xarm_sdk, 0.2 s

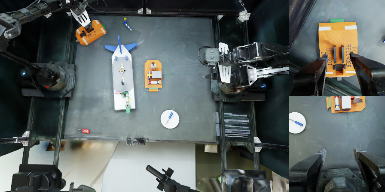R -3 -262 256, 0 48 -88, 100 0 0, 51. L 306 303 97, 16 -18 -97, -81 -58 -2, 40. Camera -248 -16 963, 18 0 -98, 3 -100 0
right.set_servo_cartesian([-3.4, -262.0, 255.9, -179.9, -28.5, 89.8])
right.set_gripper_position(670)
left.set_servo_cartesian([305.6, 302.7, 96.8, -178.6, -13.5, -54.6])
left.set_gripper_position(530)

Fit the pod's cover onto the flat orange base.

right.set_servo_cartesian([-3.6, -261.8, 255.8, -179.9, -28.5, 89.7])
left.set_servo_cartesian([303.2, 300.8, 73.8, -179.1, -12.7, -54.4])
left.set_gripper_position(543)
